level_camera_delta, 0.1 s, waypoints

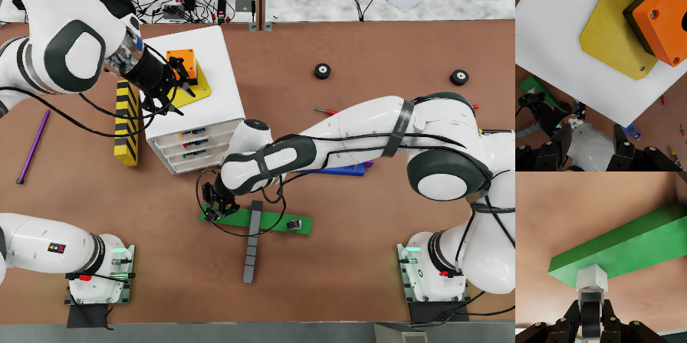R -148 967 224, -39 79 -47, 80 5 -60, 28. L -185 650 430, 42 91 1, 52 -25 82, 50. Camera 1039, 0 93 36, 100 1 0

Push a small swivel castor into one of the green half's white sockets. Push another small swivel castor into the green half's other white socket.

R502500500500501501521 L500499500500501500501
